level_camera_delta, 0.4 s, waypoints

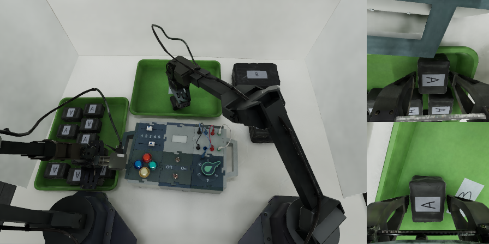R -33 715 453, 0 100 -1, -33 1 94, 61. L -296 716 170, 0 100 0, -1 0 -100, 60. Camera 746, -2 90 44, 100 2 0

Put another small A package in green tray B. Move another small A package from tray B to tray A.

R500490500500501499497 L500490501500500500497
